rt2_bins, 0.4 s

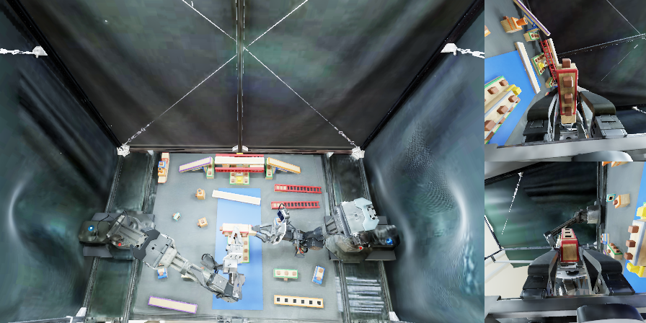R -9 -53 182, 16 97 18, -12 20 -97, 31. L -13 12 195, 99 3 -12, 12 -19 97, 31. Camera -248 -11 1233, 45 0 -89, 1 -100 1

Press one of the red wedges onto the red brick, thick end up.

0 129 126 125 124 127 126 255 128 132 127 128 129 130 255
